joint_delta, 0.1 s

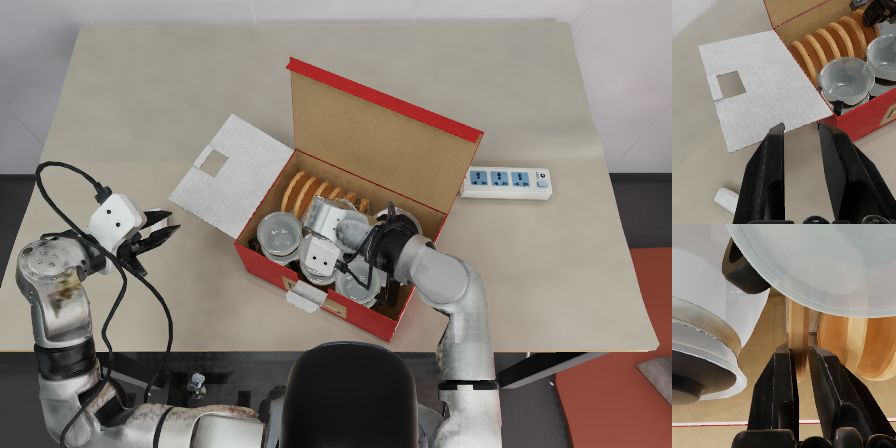R joints -106 -16 95 30 -10 1 74, 373 6 114, 46 -21 -86, 41 91 0, 8. L joints -12 81 35 0 -31 44 -79, 282 267 249, 65 -55 -52, -73 -65 -22, 19. Camera -6 5 876, 43 4 -90, 6 -100 -1

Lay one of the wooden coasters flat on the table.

R503507503507498499501492 L550509568391426552532501
